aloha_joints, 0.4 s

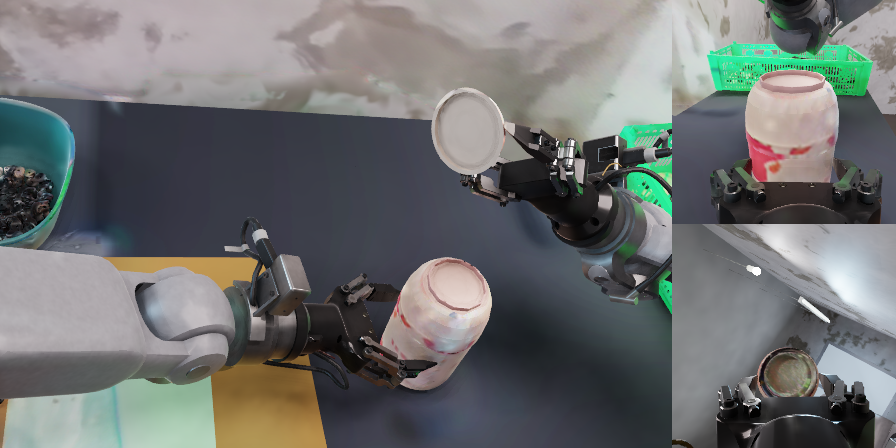R joints -155 -29 98 96 133 -19 -78, 422 -65 359, -4 84 54, 46 49 -74, 69. L joints 151 45 -86 -111 -73 -13 9, 404 -99 71, 17 -93 -34, -98 -18 0, 85. Camera -12 204 780, 61 -24 -76, -13 -97 20
[2.634, 0.786, -1.502, -1.930, -1.268, -0.225, 0.156, 0.97, -2.698, -0.515, 1.706, 1.675, 2.329, -0.332, -1.358, 0.79]

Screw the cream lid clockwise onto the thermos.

[2.634, 0.786, -1.502, -1.930, -1.268, -0.225, 0.156, 0.50, -2.563, -0.637, 1.603, 1.626, 2.125, -0.139, -1.370, 0.33]
